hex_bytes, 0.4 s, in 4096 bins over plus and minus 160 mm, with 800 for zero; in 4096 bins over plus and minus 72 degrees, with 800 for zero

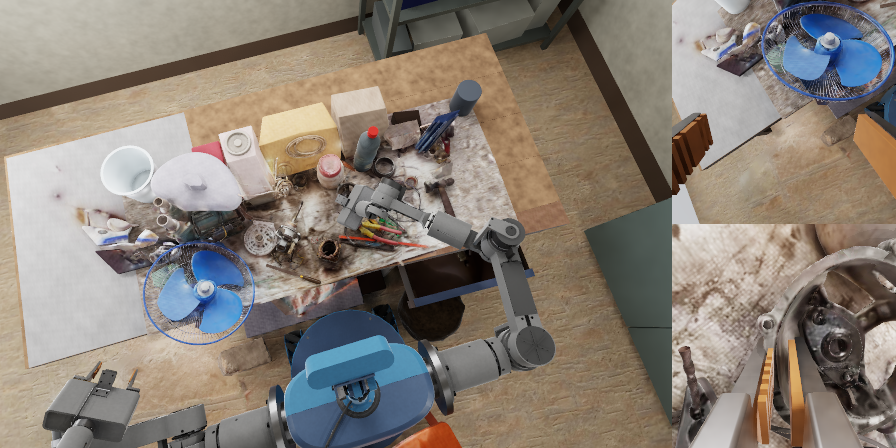R 29 1306 391, -28 89 35, 47 -19 86, 6. L -480 929 -102, -13 83 54, 92 30 -25, 68. Camera 1348, 0 97 24, 100 0 0

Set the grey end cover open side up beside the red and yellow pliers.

8A873272E8728336FDFFF800800800800800800000
